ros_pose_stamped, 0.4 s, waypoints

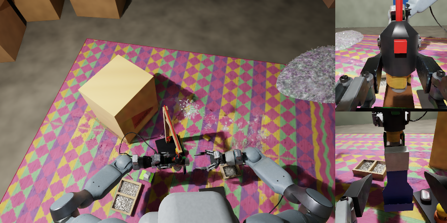R 366 -97 289, 1 97 -24, 100 -1 -1, 71. L 367 -1 336, 4 -100 -1, -100 -4 -1, 38. Camera 42 43 1476, 48 0 -88, -3 -100 -2
right_pose: {position: {x: 0.3658, y: -0.0968, z: 0.2889}, orientation: {x: -0.562, y: -0.552, z: -0.437, w: 0.435}}
right_gripper: {position: 0.0708}
left_pose: {position: {x: 0.3675, y: -0.0012, z: 0.3362}, orientation: {x: 0.511, y: -0.495, z: 0.511, w: 0.484}}
left_gripper: {position: 0.0380}

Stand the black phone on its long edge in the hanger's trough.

right_pose: {position: {x: 0.3004, y: -0.1902, z: 0.1744}, orientation: {x: -0.627, y: -0.650, z: -0.301, w: 0.307}}
right_gripper: {position: 0.1013}
left_pose: {position: {x: 0.3674, y: -0.0014, z: 0.3362}, orientation: {x: 0.511, y: -0.495, z: 0.511, w: 0.484}}
left_gripper: {position: 0.0000}
